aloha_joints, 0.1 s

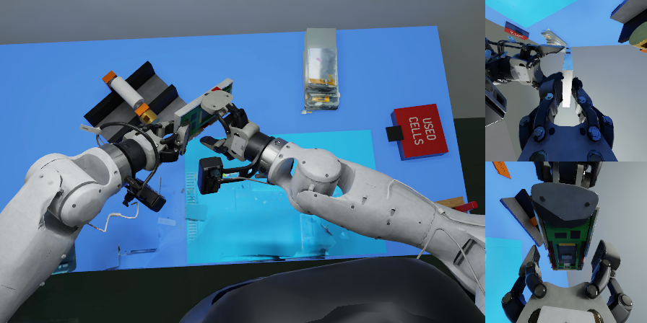R joints -46 -56 25 -98 -105 -2 13, 500 44 183, 68 71 -18, 45 -21 87, 103. L joints 43 -39 -38 -105 -164 5 36, 477 87 201, 45 -70 -56, 72 65 -25, 14. Camera 191 26 1005, 25 -5 -97, -19 -98 0
[0.757, -0.686, -0.671, -1.836, -2.869, 0.090, 0.622, 0.12, -0.805, -0.982, 0.429, -1.714, -1.833, -0.031, 0.233, 0.86]

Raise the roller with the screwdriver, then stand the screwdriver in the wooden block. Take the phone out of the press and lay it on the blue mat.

[0.757, -0.686, -0.671, -1.836, -2.869, 0.090, 0.622, 0.00, -0.802, -0.990, 0.428, -1.707, -1.835, -0.032, 0.234, 0.53]
